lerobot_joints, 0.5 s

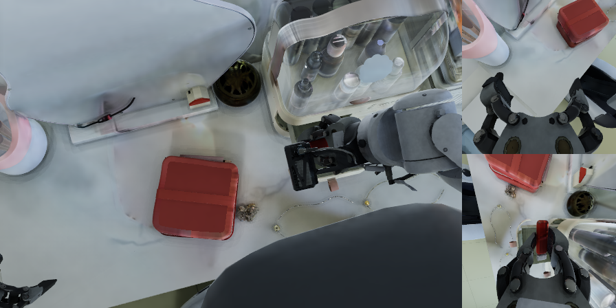R joints -68 -37 59 -124 -48 -44 62, 336 -136 152, 22 48 -85, 97 -1 24, 21. L joints 32 14 10 -111 42 -23 18, 278 370 153, 51 -57 -64, -74 -67 0, 119. Camera 190 41 1022, 19 -5 -98, -25 -97 0
{"right_j1.pos": -67.9, "right_j2.pos": -36.7, "right_j3.pos": 58.7, "right_j4.pos": -124.0, "right_j5.pos": -48.2, "right_j6.pos": -43.7, "right_j7.pos": 62.0, "right_grip.pos": 17, "left_j1.pos": 32.0, "left_j2.pos": 13.7, "left_j3.pos": 10.5, "left_j4.pos": -111.0, "left_j5.pos": 41.6, "left_j6.pos": -23.1, "left_j7.pos": 18.0, "left_grip.pos": 99}

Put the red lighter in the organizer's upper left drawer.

{"right_j1.pos": -70.4, "right_j2.pos": -33.7, "right_j3.pos": 55.7, "right_j4.pos": -115.5, "right_j5.pos": -60.2, "right_j6.pos": -45.9, "right_j7.pos": 46.1, "right_grip.pos": 0, "left_j1.pos": 32.0, "left_j2.pos": 13.7, "left_j3.pos": 10.5, "left_j4.pos": -111.0, "left_j5.pos": 41.6, "left_j6.pos": -23.1, "left_j7.pos": 18.0, "left_grip.pos": 100}
